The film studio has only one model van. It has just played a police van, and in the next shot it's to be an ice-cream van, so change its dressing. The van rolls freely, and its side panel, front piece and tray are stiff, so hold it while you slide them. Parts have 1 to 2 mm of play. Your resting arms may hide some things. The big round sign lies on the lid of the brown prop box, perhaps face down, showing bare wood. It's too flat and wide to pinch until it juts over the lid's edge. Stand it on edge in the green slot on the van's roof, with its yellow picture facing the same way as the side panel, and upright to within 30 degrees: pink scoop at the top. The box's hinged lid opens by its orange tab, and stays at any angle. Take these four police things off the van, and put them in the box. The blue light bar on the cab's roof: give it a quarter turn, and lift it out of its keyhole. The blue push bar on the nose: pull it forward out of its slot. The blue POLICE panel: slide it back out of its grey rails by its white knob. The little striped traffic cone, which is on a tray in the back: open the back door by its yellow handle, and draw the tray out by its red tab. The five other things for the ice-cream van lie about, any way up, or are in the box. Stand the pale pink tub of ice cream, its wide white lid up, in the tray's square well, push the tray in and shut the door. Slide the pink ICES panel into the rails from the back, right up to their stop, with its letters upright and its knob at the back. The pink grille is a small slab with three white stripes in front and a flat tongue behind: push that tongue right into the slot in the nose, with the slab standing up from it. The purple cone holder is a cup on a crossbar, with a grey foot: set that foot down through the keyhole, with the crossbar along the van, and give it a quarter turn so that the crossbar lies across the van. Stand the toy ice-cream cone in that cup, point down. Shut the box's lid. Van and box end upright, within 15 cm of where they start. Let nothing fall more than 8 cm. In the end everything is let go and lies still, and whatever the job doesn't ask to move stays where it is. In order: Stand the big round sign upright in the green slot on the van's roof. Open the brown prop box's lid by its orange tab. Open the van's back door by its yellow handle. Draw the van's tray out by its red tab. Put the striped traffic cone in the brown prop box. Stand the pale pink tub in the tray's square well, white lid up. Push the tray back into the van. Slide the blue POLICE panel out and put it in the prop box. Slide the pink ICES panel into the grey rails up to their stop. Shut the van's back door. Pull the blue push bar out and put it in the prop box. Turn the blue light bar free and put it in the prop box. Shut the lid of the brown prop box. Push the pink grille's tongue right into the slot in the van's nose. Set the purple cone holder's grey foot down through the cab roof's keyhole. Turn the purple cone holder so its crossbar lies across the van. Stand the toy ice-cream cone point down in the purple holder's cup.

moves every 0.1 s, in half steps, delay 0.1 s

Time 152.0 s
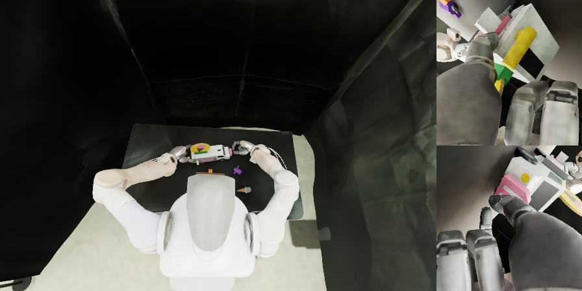C564 R531796386421561490498481402006e586721304 L462785371557582511482500598073e387700298

hold
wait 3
R486500495
R473502489502502500500
R486500495
R496500498
